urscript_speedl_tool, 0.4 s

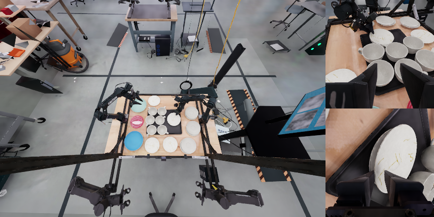R 165 1009 377, -34 80 -49, -50 -60 -62, 17. L -218 814 432, 84 47 -28, -30 -2 -95, 32. Camera 1055, 0 91 41, 100 0 0

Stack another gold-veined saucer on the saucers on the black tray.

speedl(in_tool([-0.001, 0.020, -0.088, 0.13, 0.00, 0.00]), a=5) # right
rq_move(158) # right
speedl(in_tool([0.000, 0.000, 0.000, 0.00, 0.00, 0.00]), a=5) # left
rq_move(153) # left
